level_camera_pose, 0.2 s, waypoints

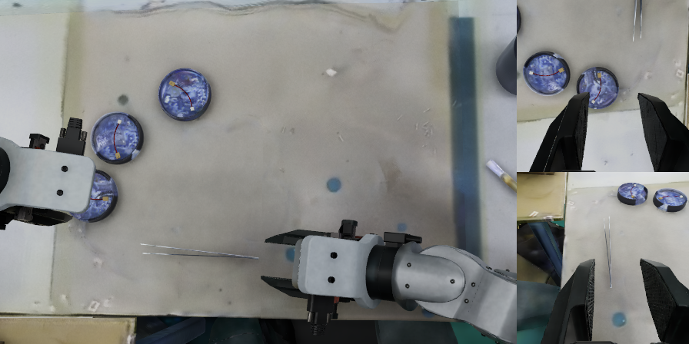R -57 614 -4, -90 42 10, 11 1 99, 32. L -260 587 59, 23 97 -9, -12 -6 -99, 35. Camera 713, -12 98 14, 99 12 0
R486654249410542510511501599032 L435647265523597491488494401035

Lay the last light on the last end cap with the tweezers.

done
